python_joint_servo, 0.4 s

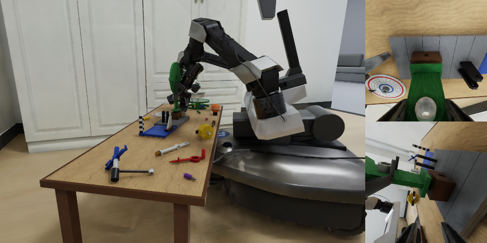R joints 6 144 -87 40 68 -40, 318 -133 363, -26 92 -30, 29 -22 -93, 31. L joints -59 139 -104 19 39 141, 350 -64 423, 54 -5 -84, 10 100 0, 44. Camera 76 1048 600, 21 -95 -25, -98 -21 0
right.servo_j([0.111, 2.518, -1.524, 0.704, 1.179, -0.706])
right.gripper.move(0.031)
left.servo_j([-1.030, 2.427, -1.821, 0.335, 0.682, 2.467])
left.gripper.move(0.044)

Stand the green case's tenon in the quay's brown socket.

right.gripper.move(0.030)
left.servo_j([-1.024, 2.438, -1.808, 0.315, 0.674, 2.468])
left.gripper.move(0.000)
